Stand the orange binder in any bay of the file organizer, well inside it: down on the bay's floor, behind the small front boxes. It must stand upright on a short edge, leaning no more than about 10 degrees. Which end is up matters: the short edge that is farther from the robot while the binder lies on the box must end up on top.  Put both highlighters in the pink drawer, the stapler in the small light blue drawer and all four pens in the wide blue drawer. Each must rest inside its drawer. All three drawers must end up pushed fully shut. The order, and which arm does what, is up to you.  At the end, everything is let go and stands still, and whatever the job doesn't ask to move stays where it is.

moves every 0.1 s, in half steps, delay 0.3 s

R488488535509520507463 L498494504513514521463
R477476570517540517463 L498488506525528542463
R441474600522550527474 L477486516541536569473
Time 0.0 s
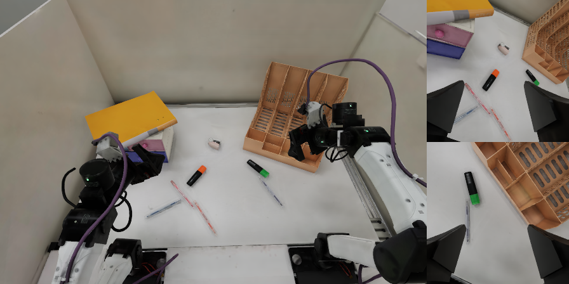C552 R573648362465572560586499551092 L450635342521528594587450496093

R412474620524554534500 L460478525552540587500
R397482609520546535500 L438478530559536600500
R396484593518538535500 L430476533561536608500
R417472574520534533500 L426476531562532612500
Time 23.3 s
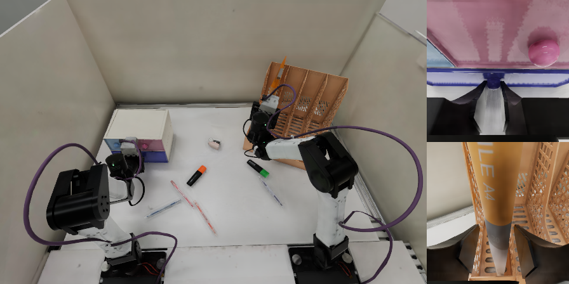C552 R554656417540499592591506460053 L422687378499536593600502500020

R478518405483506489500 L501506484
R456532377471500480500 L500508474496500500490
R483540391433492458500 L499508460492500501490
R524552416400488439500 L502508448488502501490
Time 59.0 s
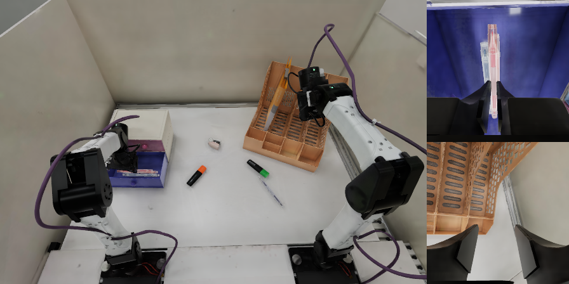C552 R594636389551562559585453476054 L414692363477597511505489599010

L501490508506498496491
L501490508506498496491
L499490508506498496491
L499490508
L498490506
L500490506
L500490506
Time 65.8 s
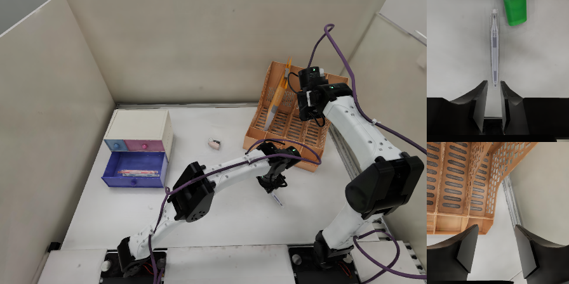C552 R594636389551562559585453476054 L554686343512596526585477547022

hold
L498496500
L500492500
L502492500
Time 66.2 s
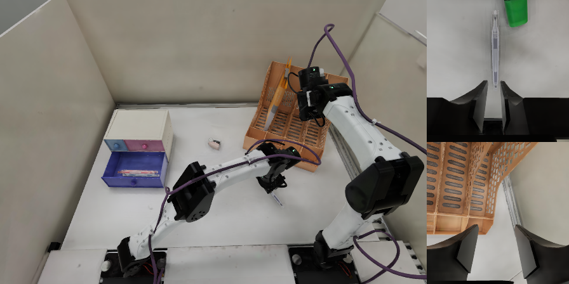C552 R594636389551562559585453476054 L554687343511596526585477548022

L502490500
L502490500
L513504507502500496515
L525516514504498494515
L529534516504498494511
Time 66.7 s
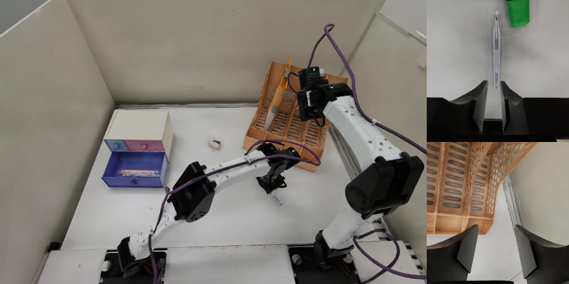C552 R594636389551562559585453476054 L554687343511596526585477548022

L531552518
L521562513
L511566509498500502500
L504554504
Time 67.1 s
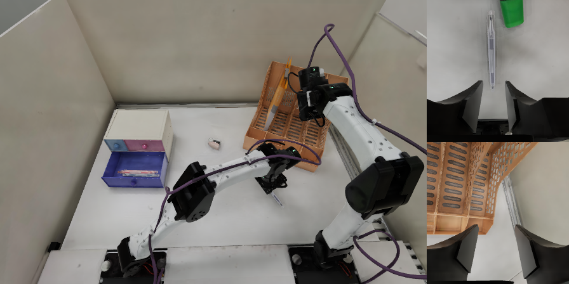C552 R594636389551562559585453476054 L556687344514595527584474548036

L500548502496500504500
L498546496496502506500
L494546496495502508500
L494544494495502508500
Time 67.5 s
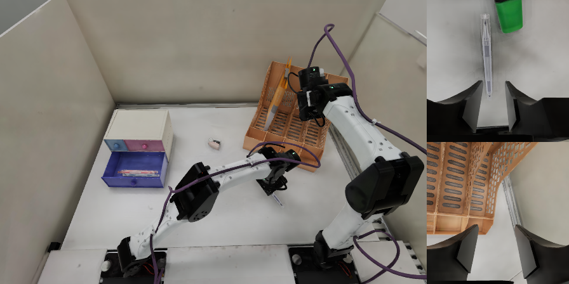C552 R594636389551562559585453476054 L558692345515595528584473548036

L494542496495500508500
L496538494494500506500
L496536496496500506500
L496532496496502506500
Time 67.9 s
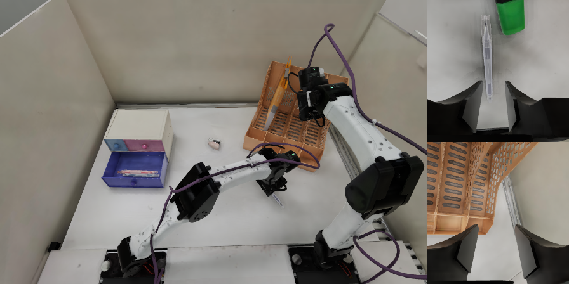C552 R594636389551562559585453476054 L558694345514595528584473548036

L496532496496502506500
L496530496496502504500
L498520496
L500512498
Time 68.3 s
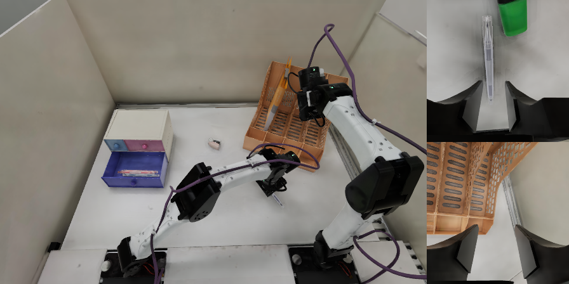C552 R594636389551562559585453476054 L558695345513595527584474548036

L500512498
L500514498498500500464
L502514498500500500464
L500516498498500500477
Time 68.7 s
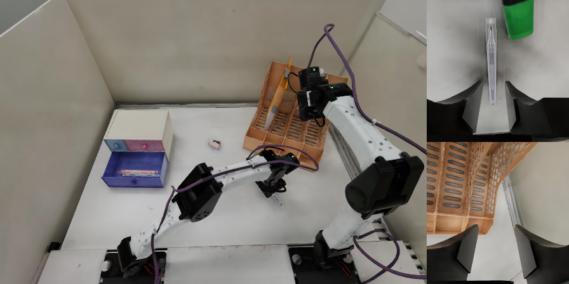C552 R594636389551562559585453476054 L557697345512596527584476548036

L498516496498500502491
L487518493496500506491
L479520485493502511491
L469492484491500515491
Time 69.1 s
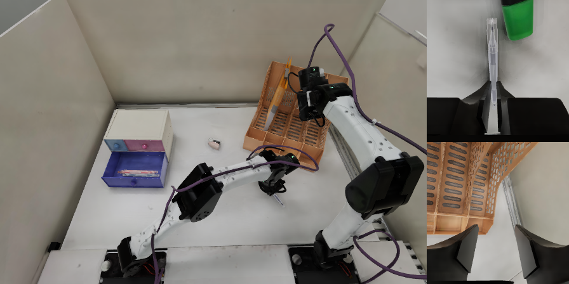C552 R594636389551562559585453476054 L558697345513595527584475548010

L461464481491500517491
L448422500493498513491
L438386524496494504491
L410370558500486500491
L380358586502480496491
L352346594504476494491
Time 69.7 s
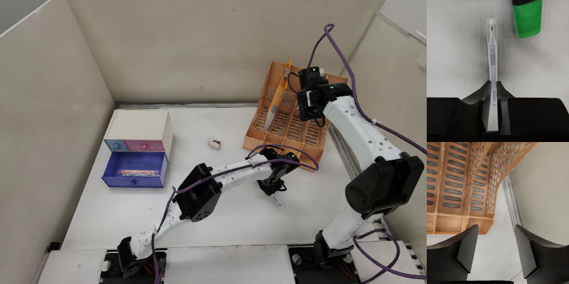C552 R594636389551562559585453476054 L554695344508597524585481549010

L337348585504476494491
L330368564500478498491
L331388546498480500491
L328404530496480500491
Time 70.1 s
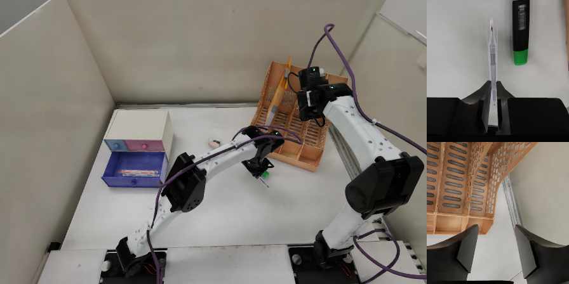C552 R594636389551562559585453476054 L538681358504597525578481560010

L323410520494480500491
L318410510496478498491
L318410502498476496491
L315422485498476498491
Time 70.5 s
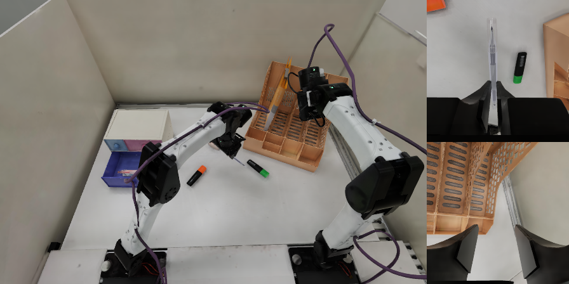C552 R594636389551562559585453476054 L512667369499597526568482571010

L318428476498474496491
L319442466500472496491
L321452462500472496491
L321470458502468496491
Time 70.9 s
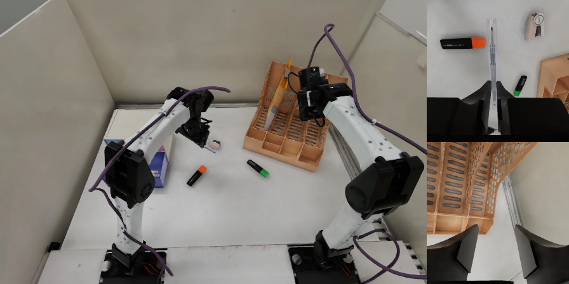C552 R594636389551562559585453476054 L483658373494597524554483582010

L325478462504468496491
L335500463504466496491
L350512474506466498491
L387518486508474497491
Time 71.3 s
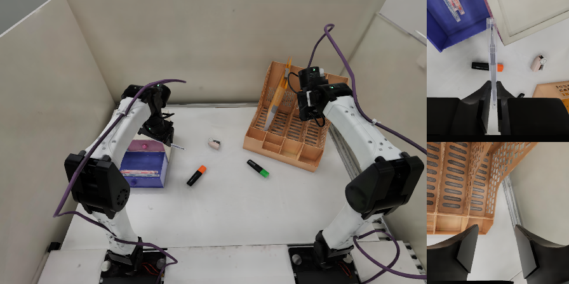C552 R594636389551562559585453476054 L452654369489597521536484592010

L416516498510482497491
L431518517516488499491
L430520531520488501491
L430544539520488501491
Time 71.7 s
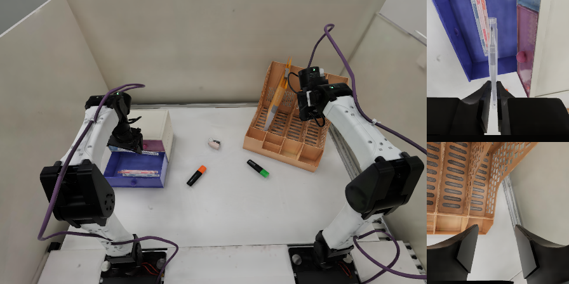C552 R594636389551562559585453476054 L427659363485598514515488598010

L435566545520488503491
L460586533514494501491
L480596525510498499491
L493588517508502499491
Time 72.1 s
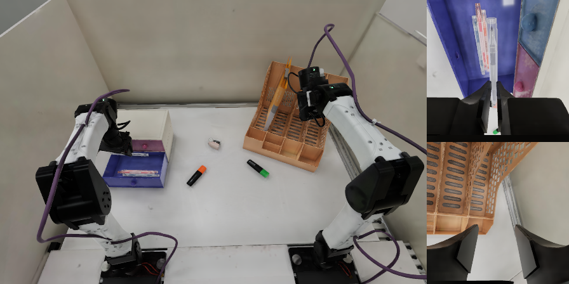C552 R594636389551562559585453476054 L416666365482597517505484599010

L495578514510502499491
L498568506506502498491
L500562500502502498491
L500536496500502496491
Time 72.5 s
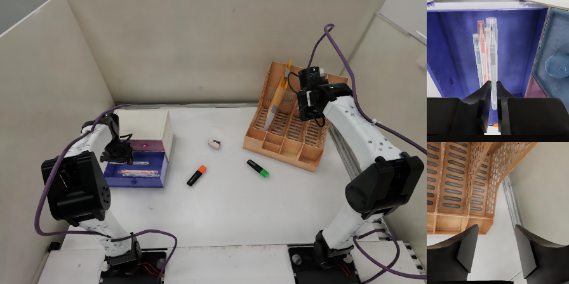C552 R594636389551562559585453476054 L413681365482597515502485599010

L502516494500502496491
hold
L500496498
L500496498
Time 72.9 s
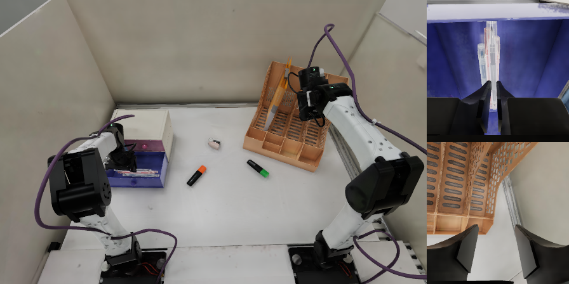C552 R594636389551562559585453476054 L413692364483598513502487599010

L500496498
L500496498
L500496498
L500494498
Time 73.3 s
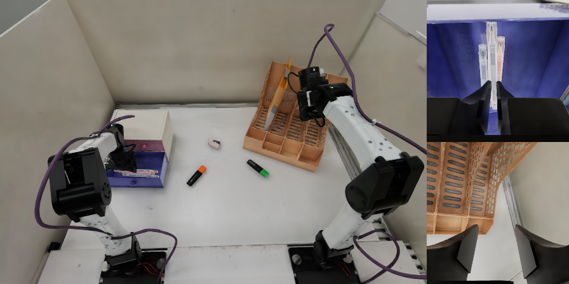C552 R594636389551562559585453476054 L413692363483598513502487599010

L500494500
L502492502
L502492502
L500492502
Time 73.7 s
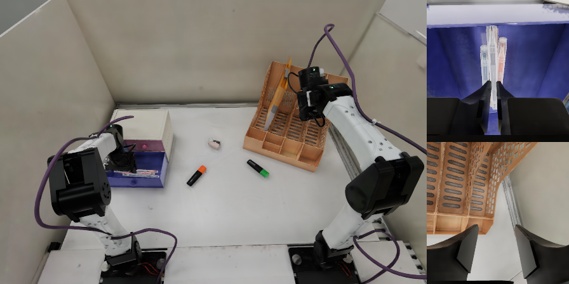C552 R594636389551562559585453476054 L413693363484598513502488599010

L500492502
L500492502
L500494502
hold
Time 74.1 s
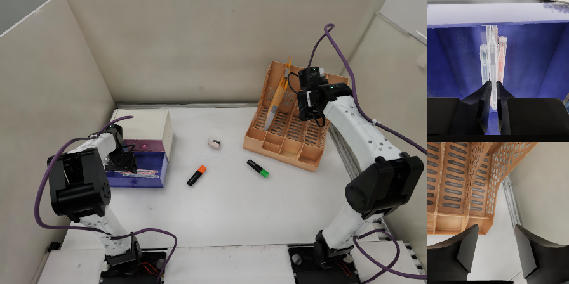C552 R594636389551562559585453476054 L414693363485598513503487599010

hold
hold
hold
L500500500498500500514
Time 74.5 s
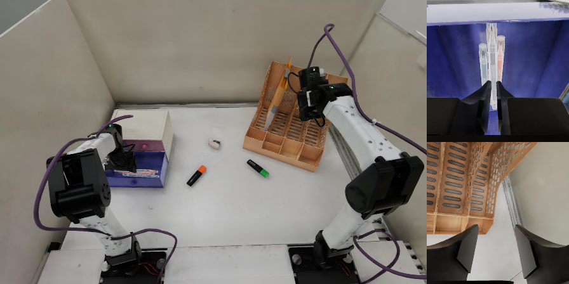C552 R594636389551562559585453476054 L413692363484598514503486599010

L500500500498500500512
L501500492496500498511
L505502484492500499500
L508480469486500497500
L511456457480500495500
L512412467484510495500
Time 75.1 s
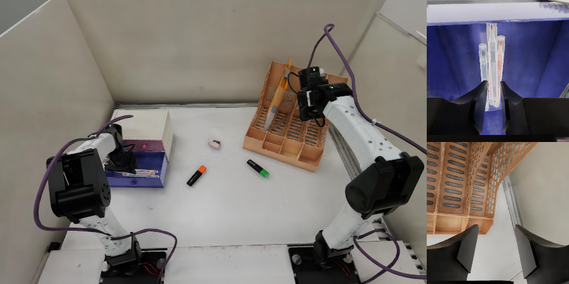C552 R594636389551562559585453476054 L413692363484598514503486599021

L511372485494518496500
L509360487512552499500
L512366477526580500500
L511404453531600508500
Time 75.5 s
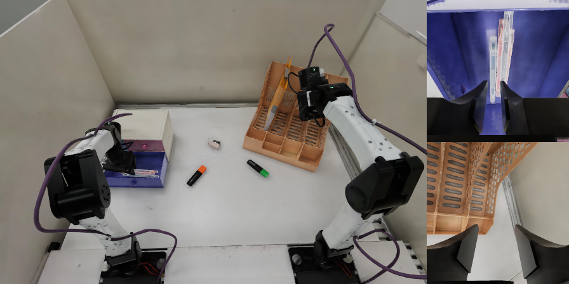C552 R594636389551562559585453476054 L414686360486599509504492600021

L504430448537608516500
L506472441536608526500
L506496447536608532500
L503510460541604541500
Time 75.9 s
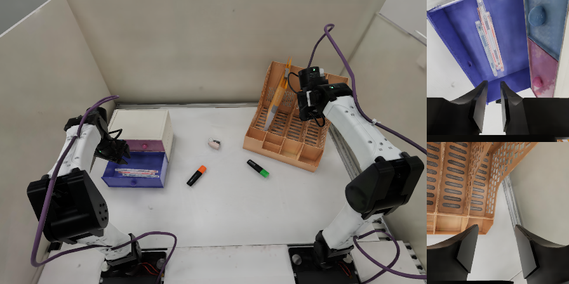C552 R594636389551562559585453476054 L415665358489595528535478591021

L500516472543600547500
L497526480546596555500
L495532488548594559500
L494544496548586563500
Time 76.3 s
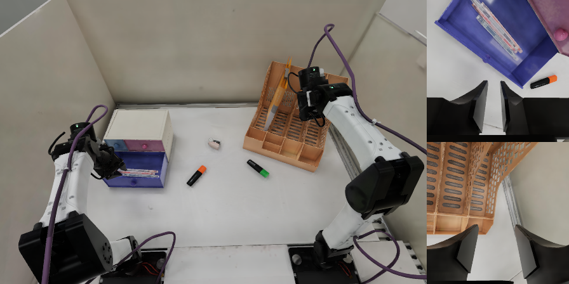C552 R594636389551562559585453476054 L417664346494589546575473561021

L492548503549578567500
L494544522548560559500
L493536539547546549500
L491512567542524527500
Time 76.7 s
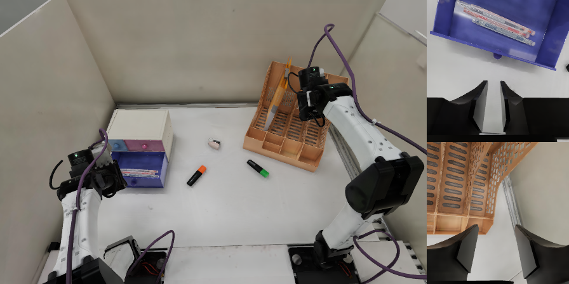C552 R594636389551562559585453476054 L419672338496577563597487522021

L492494585535508510500
L494476595534504502500
L500474594534502500500
L500474590534500500500
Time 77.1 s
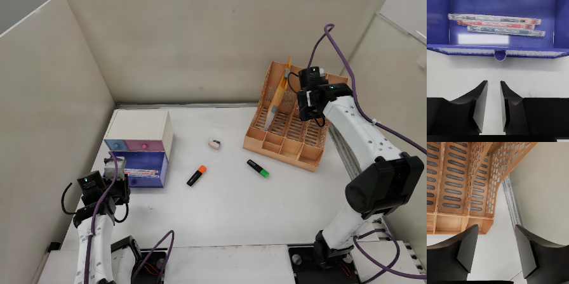C552 R594636389551562559585453476054 L419680338495565576600505502021

L500474588534500500500
L498472588534500500500
L498472586536498502500
L498470586536498502500
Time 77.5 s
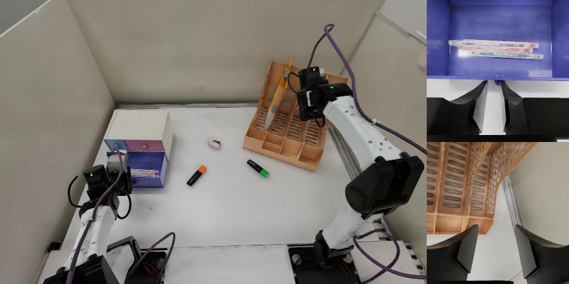C552 R594636389551562559585453476054 L420680349497558582600505500021

L498470586536498502500
L498468586536498500500
L500468584536500500500
L500470582534500500500
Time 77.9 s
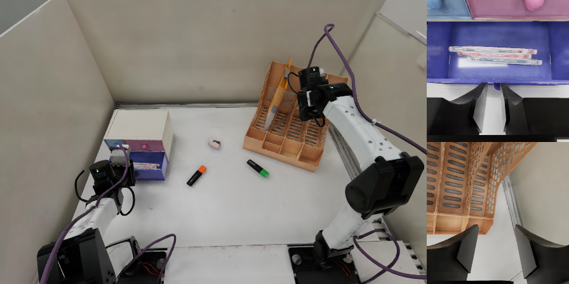C552 R594636389551562559585453476054 L420680358497550587600505500021

L501472580534500500500
L501480576526500500500
L503490570518498499500
L502494564508500497500
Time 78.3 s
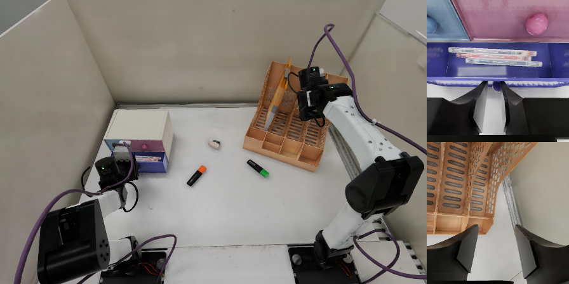C552 R594636389551562559585453476054 L420682367498542591600504500021

L504500558
L505502542502500496500
L506502528
L505502516
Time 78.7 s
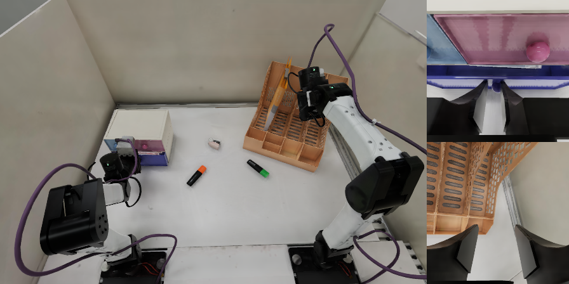C552 R594636389551562559585453476054 L420682375498537593600504500021

L505502514
L505502514
L505502514
L505502512
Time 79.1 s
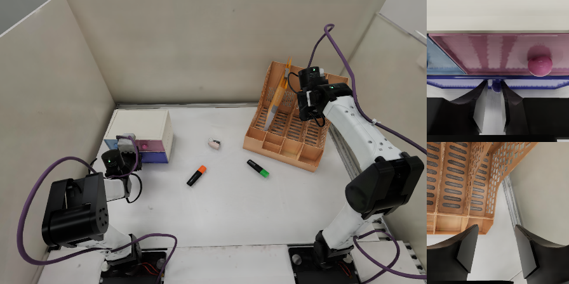C552 R594636389551562559585453476054 L420682378498537593600504500021

L505502508
L504500504
hold
L498496502
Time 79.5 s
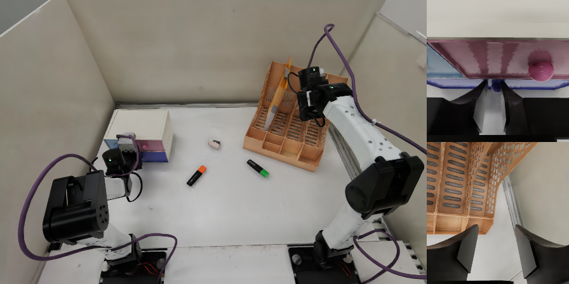C552 R594636389551562559585453476054 L421682379498536593600503501021

L498496502
L498496502
L498496502
L498496502
L498496502
L498496502
L498496502
L498496502
L498496502
L498496502
L498496502
L498496502
L500496502
L500496502
hold
L498496500
L506520464486504499519
L513544427472506496519
L522544376459506493514
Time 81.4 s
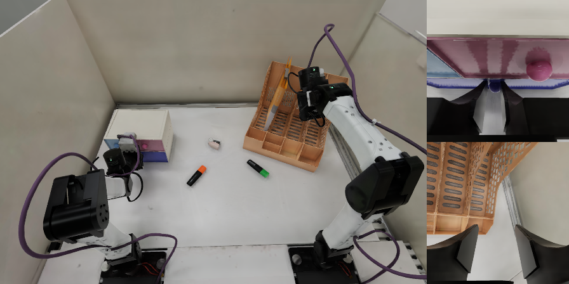C552 R594636389551562559585453476054 L421683379499537593600502500021

L529546332451504489500
L531522338455498491500
L533504363461496493500
L530496414470496496500
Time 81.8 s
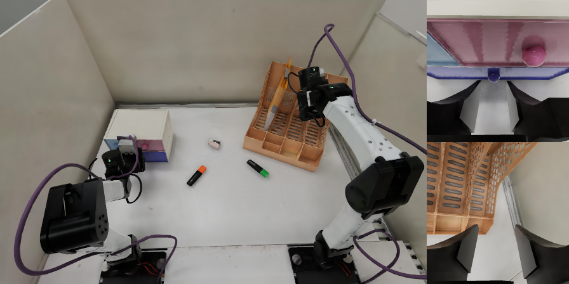C552 R594636389551562559585453476054 L422682373500542591600501500040

L523494448474492500500
L527478508480496501500
L528458554488498503500
L523466575494500502500
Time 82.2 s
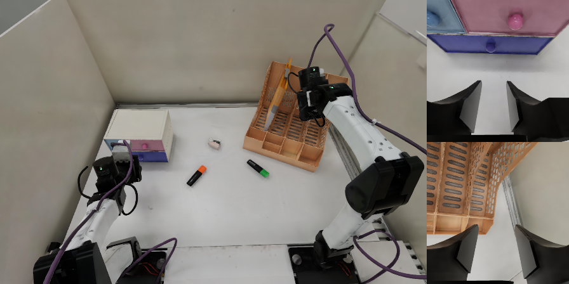C552 R594636389551562559585453476054 L425674358498547588600502501040

L517484575498500500500
L508510556
L503510550498498498500
L503504548
